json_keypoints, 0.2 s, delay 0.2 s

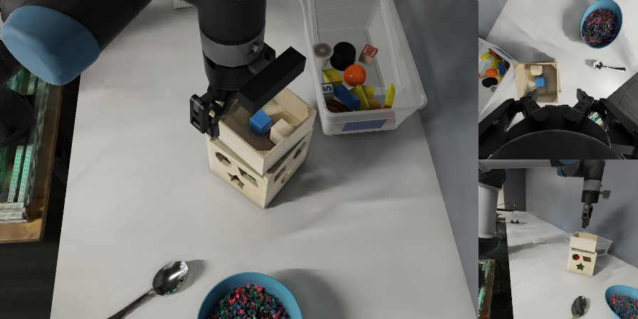R 555 -237 268, 0 0 -100, -75 -66 0, 85. Camera 542 -604 841, 2 45 -89, 100 -6 -1
{"arm": {"points": [554.6, -237.4, 388.1, 594.0, -202.1, 268.3, 515.5, -271.6, 267.8]}}

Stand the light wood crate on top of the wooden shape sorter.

{"arm": {"points": [554.7, -237.5, 391.3, 594.0, -202.0, 271.5, 515.5, -271.7, 271.1]}}
